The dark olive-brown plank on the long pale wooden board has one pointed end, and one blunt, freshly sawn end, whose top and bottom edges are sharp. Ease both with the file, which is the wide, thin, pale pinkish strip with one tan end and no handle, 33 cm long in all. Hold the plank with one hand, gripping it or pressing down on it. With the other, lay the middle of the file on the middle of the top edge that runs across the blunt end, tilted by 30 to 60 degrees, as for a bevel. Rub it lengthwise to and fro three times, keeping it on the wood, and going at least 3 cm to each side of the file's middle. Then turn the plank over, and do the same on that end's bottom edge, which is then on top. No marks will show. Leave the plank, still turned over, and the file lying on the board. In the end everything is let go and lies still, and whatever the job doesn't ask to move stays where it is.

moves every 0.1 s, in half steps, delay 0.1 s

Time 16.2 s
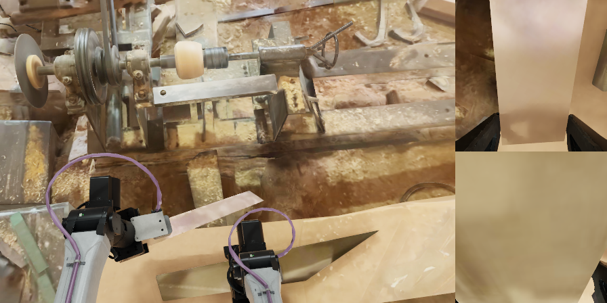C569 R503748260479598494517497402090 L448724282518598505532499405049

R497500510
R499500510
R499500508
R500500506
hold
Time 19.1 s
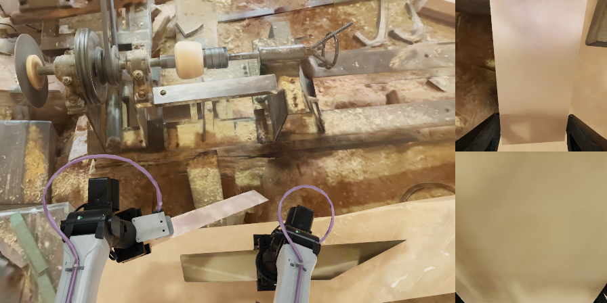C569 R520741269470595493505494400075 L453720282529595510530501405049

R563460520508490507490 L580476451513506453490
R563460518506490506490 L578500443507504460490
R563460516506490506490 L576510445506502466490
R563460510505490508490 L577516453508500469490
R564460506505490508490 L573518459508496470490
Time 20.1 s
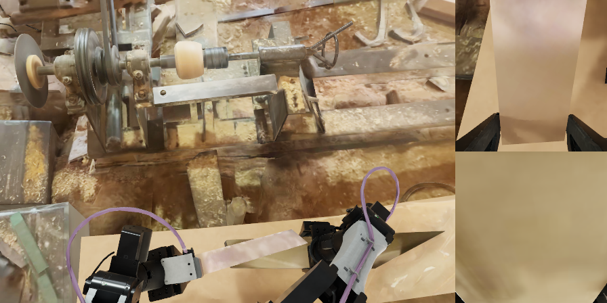C569 R545734274463593496505497400075 L475724265553583517525503403049

R530460494499494508490 L529514518507498490490
R530464496501494508490 L525520514505500492490
R520466495501494508490 L521522514504498494490
R515464493499494508490 L519522511506500494490
R507466492499494508490 L515516511508498497490
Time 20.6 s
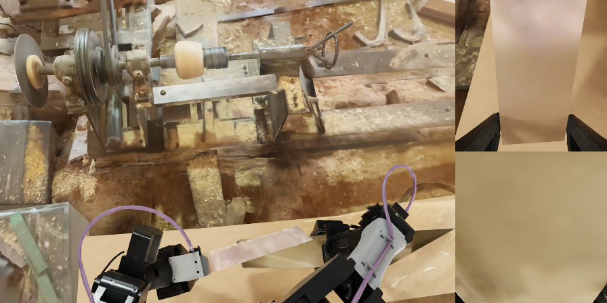C569 R553732275460592495506497400075 L480728265555582515525502403049

R499468490500496506490 L511512509506500496490
R493468489500496506490 L512512507
R489470489500496506490 L510516503502502498490
R489470491500496506490 L510518499
R489470491500496506490 L508514503
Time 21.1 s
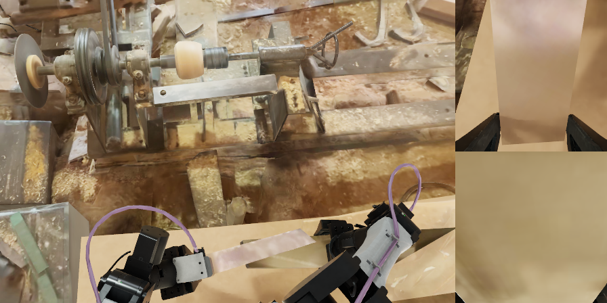C569 R554732275460591495506497400075 L481730264555582514523501403049

R489472491 L506510504
R488476493 L503506508506498496490
R490482495 L504504506506500496490
R490486495 L504504506506500496490
R492488497 L504504506506500496490
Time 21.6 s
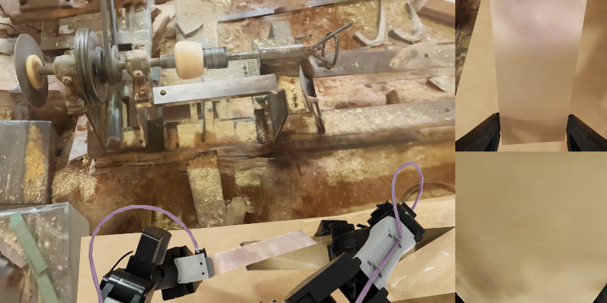C569 R553730274458591494508497400075 L481731264555582514523501403049

R494492500 L504502506
R498496502 L504498506
L502498504
hold
hold
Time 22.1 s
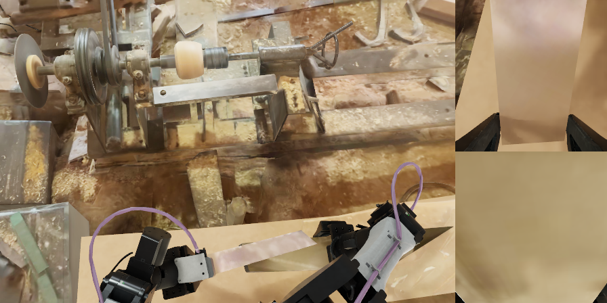C569 R553728274457590493509497400075 L482731265556581516523503403049

hold
hold
L503504492498500500508
L503506488
L503508486496496500500
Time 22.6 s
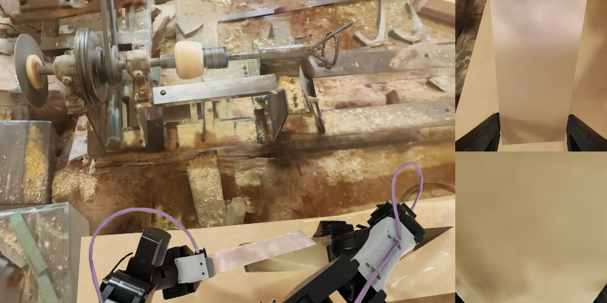C569 R553728274457590493509497400075 L482731265557581517524503403049

L501508488
L499506492
L498506496
L496506496
L496506496
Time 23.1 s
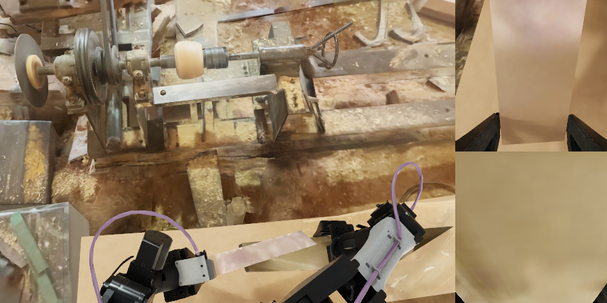C569 R553728274457590494508497400075 L482731264557580517525502403049

L496506496
L496506496
L496506496
L496506498
L496506498
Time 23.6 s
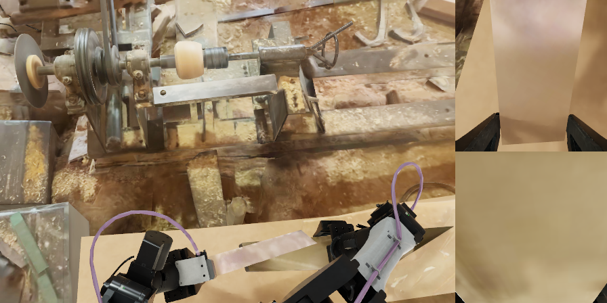C569 R553729274458590494508497400075 L482731264557580516525502403050

L496504498
L496504498
L496504498
L496504498
L498502498
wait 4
L512490507500496502500
L525480514498490502500
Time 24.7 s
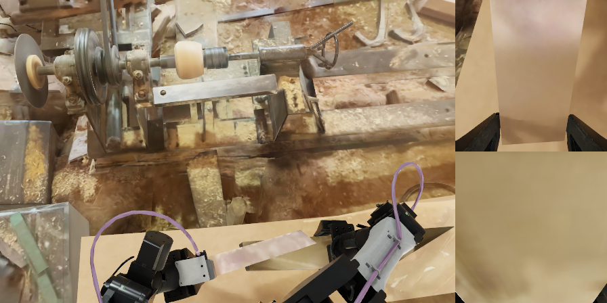C569 R553729274458591494508497400075 L482732263556581516526502403050

L543462519500492500500
R496498498 L558446528502494496500
R494498496 L560440530507498492500
R494498496 L556442528509502491500
R496498496 L531462518509506489500
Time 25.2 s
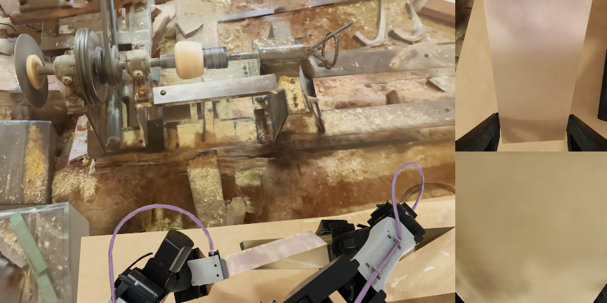C569 R553729274458591495507498400075 L489729263552585512524499403050

R496498496 L511478509511510485500
R496498496 L484500501511514485500
R496498496 L463518489511516485500
R498500496 L463524485509518487500
L459526483509516489500
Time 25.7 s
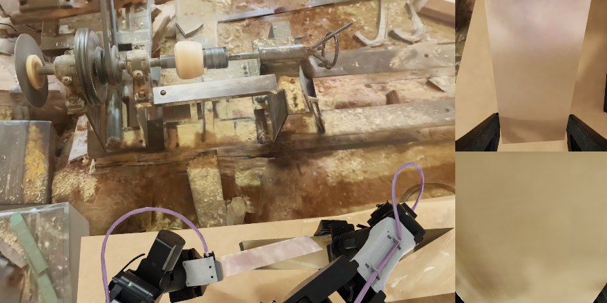C569 R553728274458590494507497400075 L483732262554583514521502402050

L457530485507514488500
L457530487507510490500
L463526491503500492500
L466520498501492492500
L491502509494484494500
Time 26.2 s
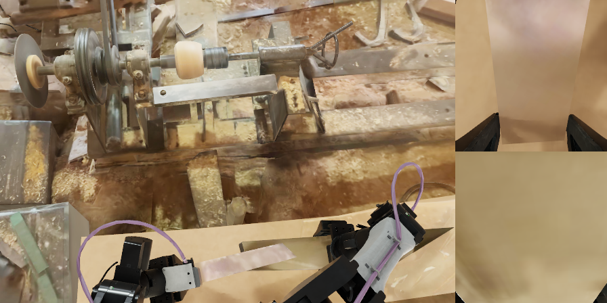C569 R553728274458590494508497400075 L472740261554583516524504403050

L515486517492478495500
L556454528496482494500
L577430546502480494500
L594408555509484493500
L602400559511488491500
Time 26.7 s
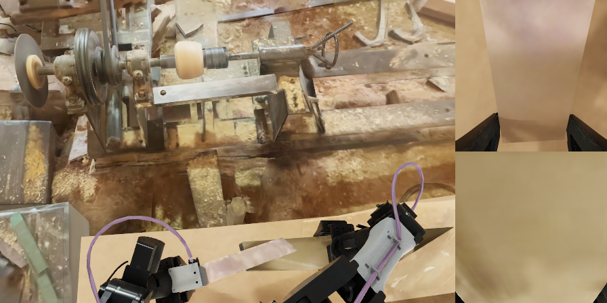C569 R553728274458591494508497400075 L480736260552585513525499403050

L589412548509492489500
L574430537509498489500
L538458523509504487500
L513476513511510485500
L486498505513512483500
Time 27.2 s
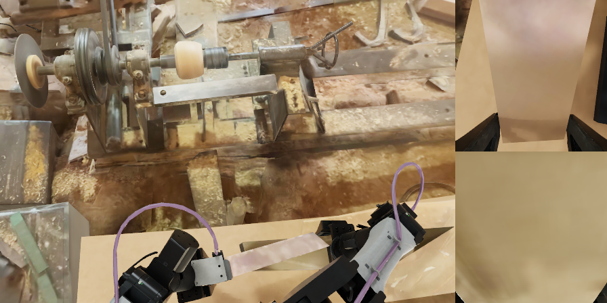C569 R553728274458591494508497400075 L489728263552585511522500402050

L466516494513516483500
L465520487511518485500
L465522487511516487500
L461526489509514487500
L459528489507510488500
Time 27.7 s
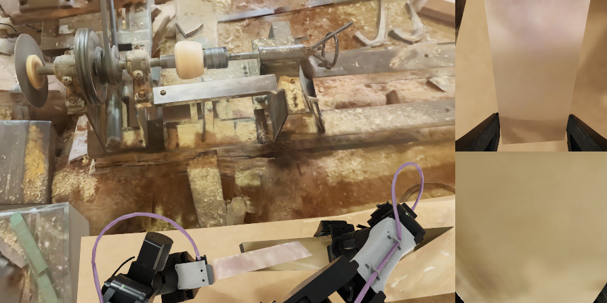C569 R553728274458591494508497400075 L478736261554583514520503402050

L460526493503500490500
L468520500501492492500
L493502508494484494500
L517484517492478495500
L554454530496480496500
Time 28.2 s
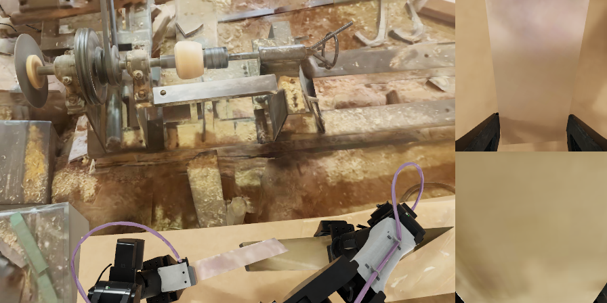C569 R553728274458591494508497400075 L472741260553583515526500404050

L577430544500480496500
L594408555509486493500
L602400557511488489500
L587416548509492489500
L574430537509498489500
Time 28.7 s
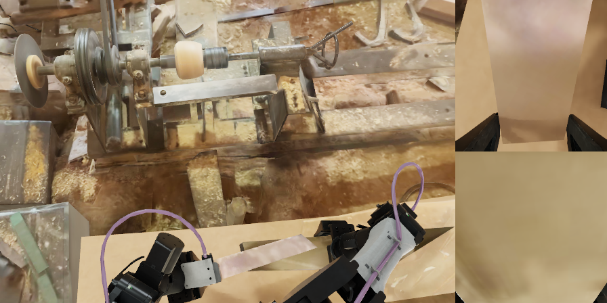C569 R553728274458591494508497400075 L487730262552585512523500403050

L538458525511504487500
L513476513513510485500
L486498505513512483500
L466516494513516483500
L467520488511518485500
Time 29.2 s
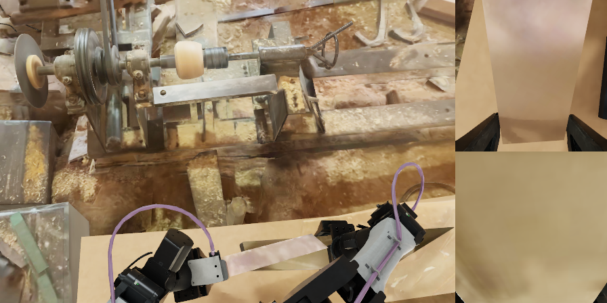C569 R553728274458591494508497400075 L485731262553584513522501402050

L463522487509516487500
L459526489509514489500
L459528489507510488500
L462524493503502490500
L468520498499492492500
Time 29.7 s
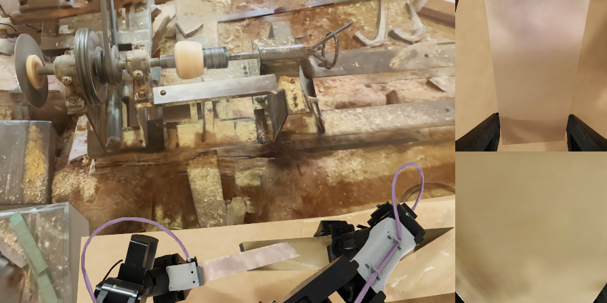C569 R553728274458591494508497400075 L473739261554583515522503402050

L493500510496484494500
L517484517494478494500
L554454528496480494500
L577432544500480494500
L597410553507486492500
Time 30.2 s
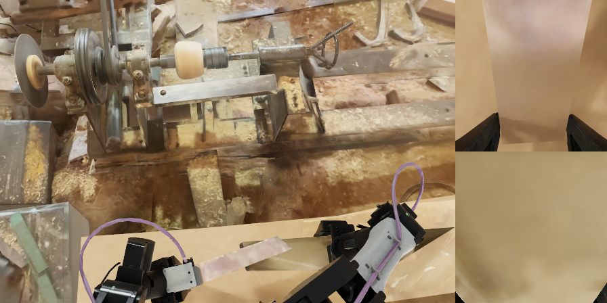C569 R553728274458591494508497400075 L476739259552585512525498403050

L604400557511488491500
L589414548511492489500
L574430537509498489500
L546450531509496489500
L532458530509496487500
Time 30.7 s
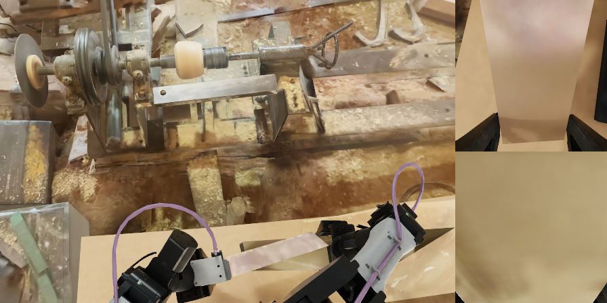C569 R553728274458591494507497400075 L490728262551585511523499403050

L524464528511496487500
L524466528511496487500
L524466528511496487500
L524466528511496487500
L522468528511496487500
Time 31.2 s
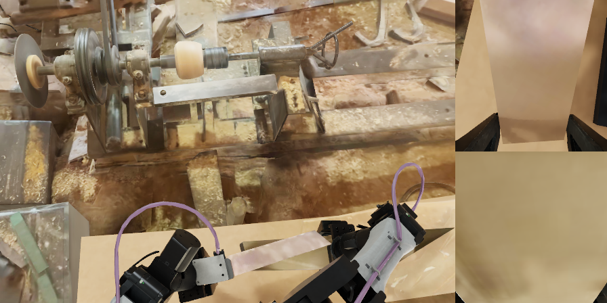C569 R553728274458591494507497400075 L491727263552584512524499403050

L519472521509498491500
L511484513505500492500
L506492504
hold
L502500496
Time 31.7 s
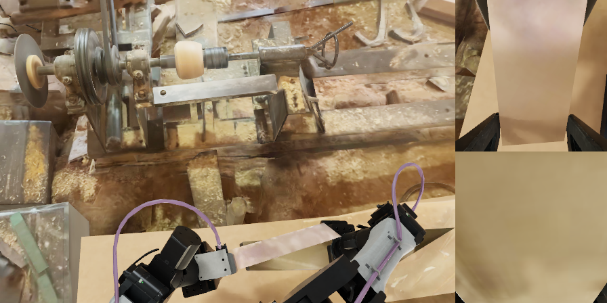C569 R553728274458591494507497400075 L493724266555582516525502403050

hold
hold
hold
hold
hold
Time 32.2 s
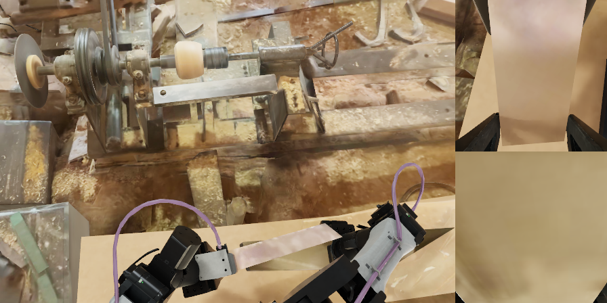C569 R553728274458591494508497400075 L493724266556581516524502403050

hold
L498502498500500502490
hold
L496504494498502502490
L495506488496504504490
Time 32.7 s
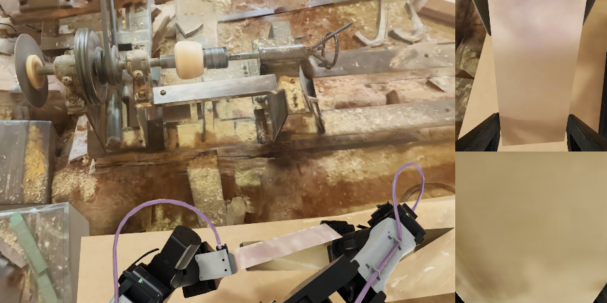C569 R553728274458591494508497400075 L493724266557581516524502403049

L475502480496506504490
L454498473494508504490
L444492466494510506490
L447490458492512505490
L441484454491516507490
L433472457494516506490
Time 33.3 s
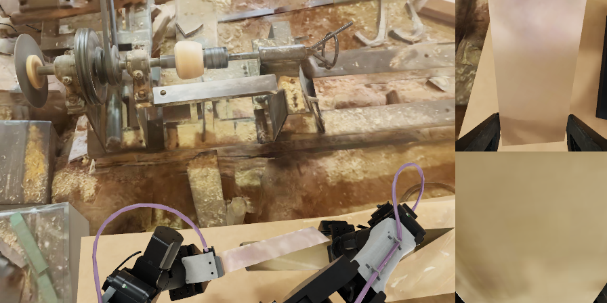C569 R553728274458591494508497400075 L484721264556582515523502403049

L423474481495510510490
L422486493495508516490
L424506501488504521490
L425520505484502523490
L423530507482498529490
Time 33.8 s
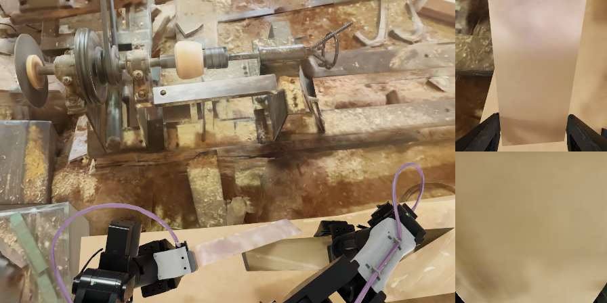C569 R553728274458591494508497400075 L469718268549585519528505404049

L419534506482494533490
L416540498479488541490
L414544492477484544490
L419552480475480548490
L424556473474476550490
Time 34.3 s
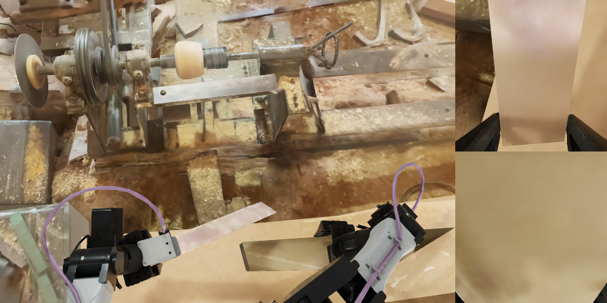C569 R553728274458591494508497400075 L455724273528595515535505407049

L432564465474474552490
L439576456472472552490
L455560455475478538490
L463556459480484531490
L470550468484488523490
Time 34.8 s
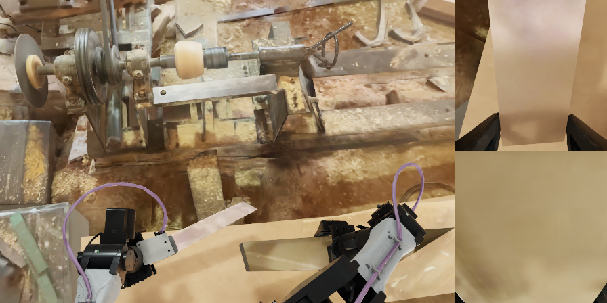C569 R553728274458591494508497400075 L447734271504599510545507411049

L476554466483492519490
L480550465483494517490
L485538463483496513490
L489530461483498511490
L489528457481498509490
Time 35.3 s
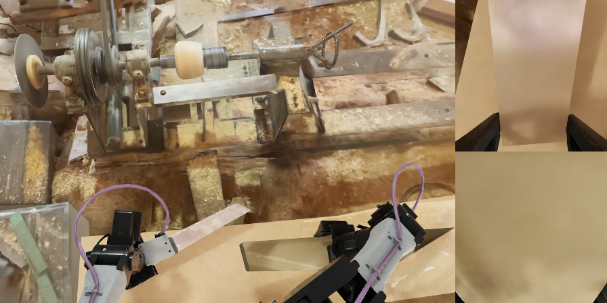C569 R553728274458591494508497400075 L446741270499600508547507412049

L491528453479500507490
L491528451477500506490
L492528449478500504490
L493524453480500505490
L493518455482500505490
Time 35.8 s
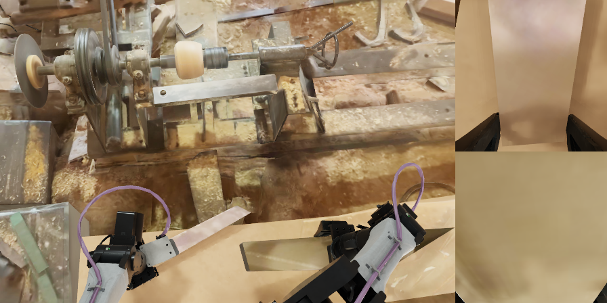C569 R553728274458591494508497400075 L446744269498600505547506412049

L493514457482502505490
L493514457482500505490
L493514457482500505490
L493514457482500505490
L493510461484500505490
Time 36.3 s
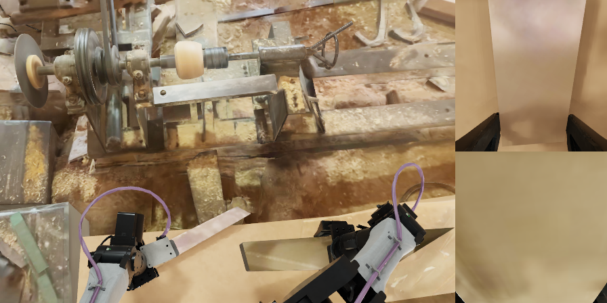C569 R553728274458590494508497400075 L446745267498600503547504412049

L494506470488500505490
L493502481492500503490
L495500490
L496500496
hold
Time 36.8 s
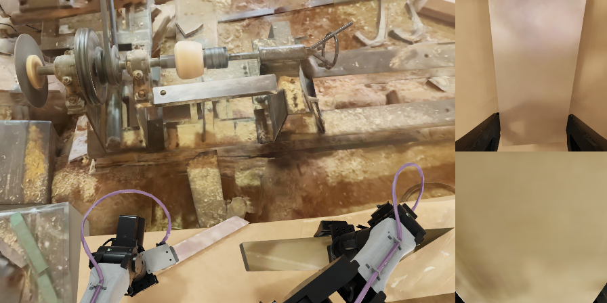C569 R553728274458590494508497400075 L445746263497600498547499411049

hold
hold
hold
L500496496498500500530
L501490490496500500530
L501476486494502500520
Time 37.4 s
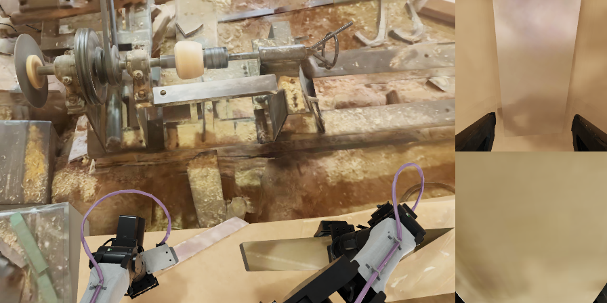C569 R553728274458590494508497400075 L445746263497600497547499412078

L503462486494502500500
L513442509505508492500
L524432526513514487500
L539444543521522481500
L548462552528528478500
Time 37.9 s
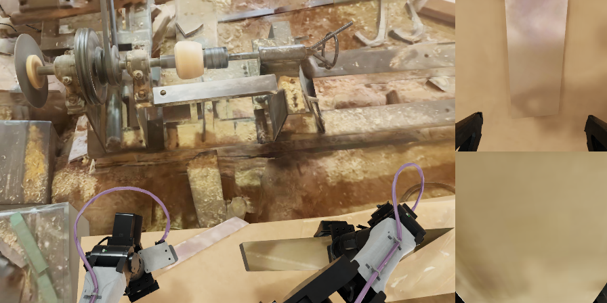C569 R553728274458590494508497400075 L447736266501600503543502410078

L556478554530532476500
L560482564534534474500
L565486569540538473500
L567490569542540473500
L570492559542542473500
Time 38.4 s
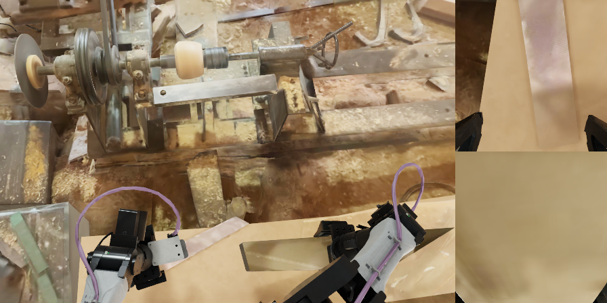C569 R553728274458590494508497400075 L457734275516597518526513404078

L570492553540544473500
L571488549542544473500
L573482547544544473500
L573480541544544475500
L573474539546544475500
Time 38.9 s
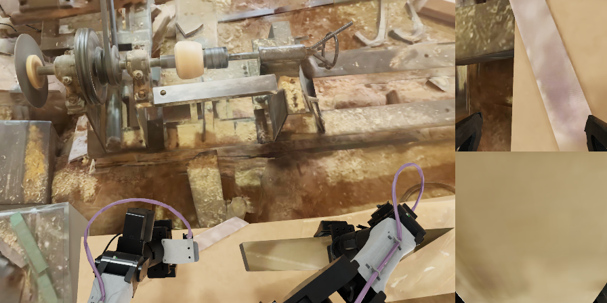C569 R553728274458590494508497400075 L468735281536589529505530405078

L572468537546544475500
L570464533546544475500
L568460527548544475500
L569460521548544475500
L567458513548544475500
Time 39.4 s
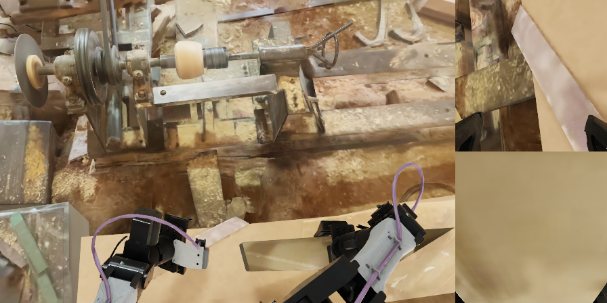C569 R553728274458590494508497400075 L479733284554576536487550414078

L567454511548544475500
L564450506550544475500
L562448500550544477500
L561446494552544478500
L559444490552544478500
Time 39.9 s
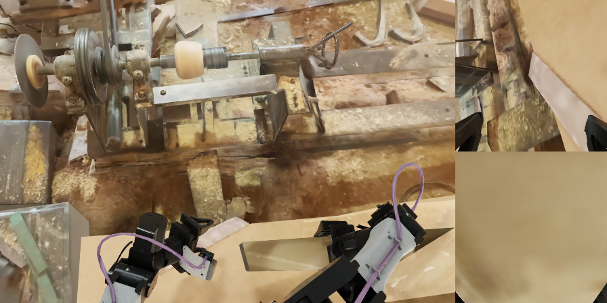C569 R553728274458590494508497400075 L489728283571561536475570433078

L555444486552542476500
L551444482552542476500
L550444475552542478500
L548440473554542478500
L544440469554542478500
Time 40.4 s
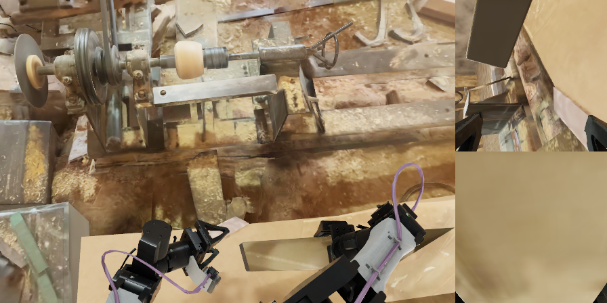C569 R553728274458590494508497400075 L497723279585544530470586459078

L539442465554540476500
L535446460552540478500
L531448456550538477500
L524454466543530481500
L518460477535520484500
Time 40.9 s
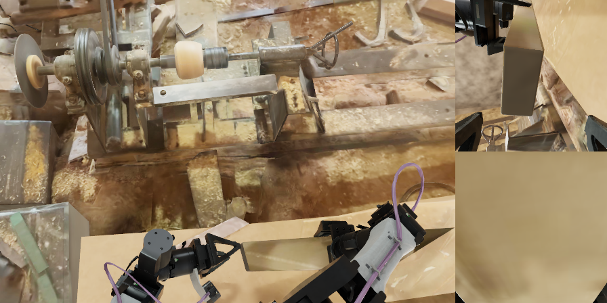C569 R553728274458590494508497400075 L503717272594529519474596487078

L522470496527508488500
L530476508521500489500
L537488513513498493500
L541490519511494493500
L541488521509492493500
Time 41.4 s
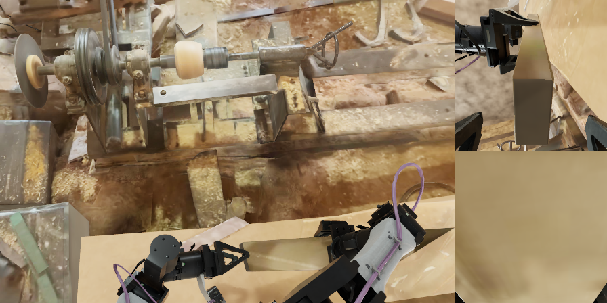C569 R553728274458590494508497400075 L508717270596525515475597495078

L538482523511492493500
L534476526511492491500
L528474526511494491500
L525478522509496493500
L521480516507496492500
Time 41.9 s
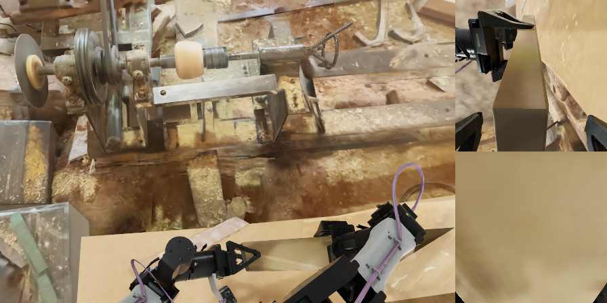C569 R553728274458590494508497400075 L514719271595526515474597495078

L521482512504498494500
L521486510504498494500
L519484511504498494500
L515482513506498494500
L511478515507496492500
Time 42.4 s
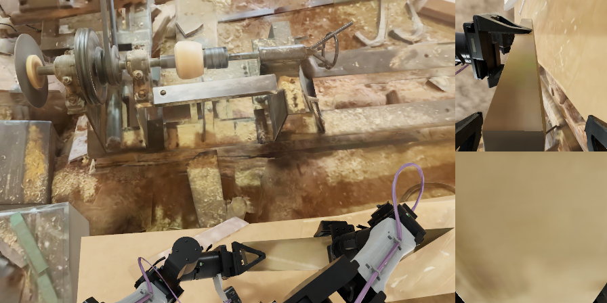C569 R553728274458590494508497400075 L516721270595527513473596494078

L509478515507496492500
L507478515507496492500
L507480513506498494500
L507482511504498494500
L505486508
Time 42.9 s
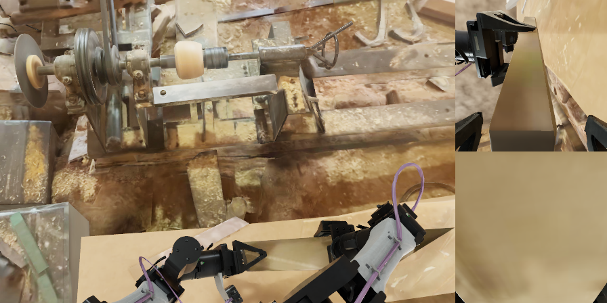C569 R553728274458590494508497400075 L517719271596525514476597496078

L502494504
hold
hold
hold
hold
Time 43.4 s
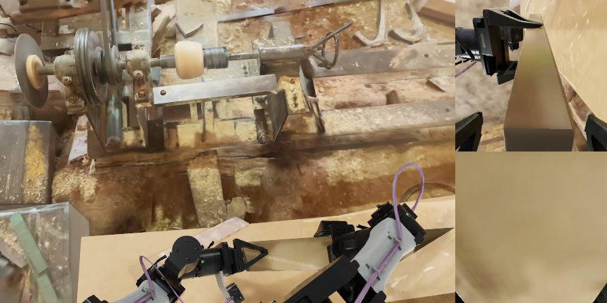C569 R553728274458590494508497400075 L517718272596523515477597496078

L498504502500500500460
L498506502500500500460
L498504502500500500460
L498502500502500500462
L498500500502500500470
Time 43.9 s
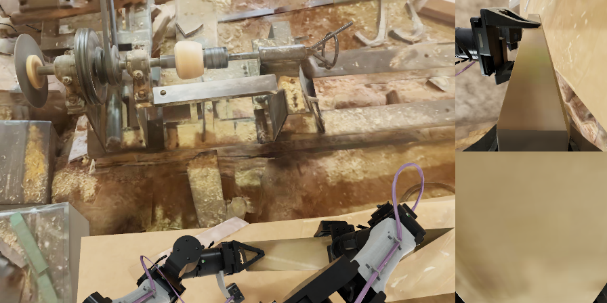C569 R553728274458590494508497400075 L517718272596524515477597496030

L498500500502500500471
R496498496500498500516 L498500500502500500471
R495498492498496502516
R497472488498486500514
R517460491503474490500
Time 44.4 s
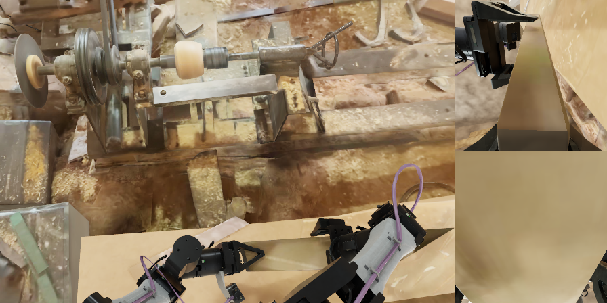C569 R549724272453588492508495400089 L517718272596524515477597497030

R538448501509466481500 L498500500478496496490
R548442503510460473500 L498500500458490493490
R544466503508466474500 L498500498456490493490
R540482505504474478500 L498500498425482489490
R534492502501480482500 L500500498395474485490
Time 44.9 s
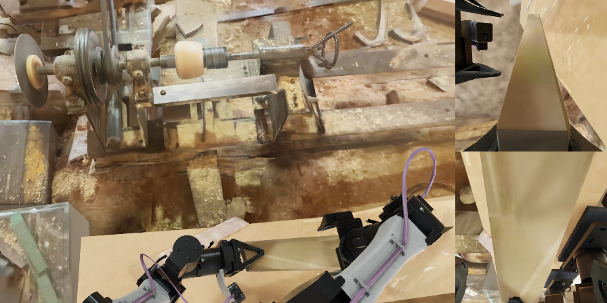C569 R553711274461592495522503402089 L517718272596524515479596480030

R531502512499486484500 L500500498367468479490
R527510520497490486500 L500498498351464477490
R519518521495492490500 L500498498345464475490
R519522521493496491500 L500496498343464475490
R521526521492498493500 L500496496342464473490
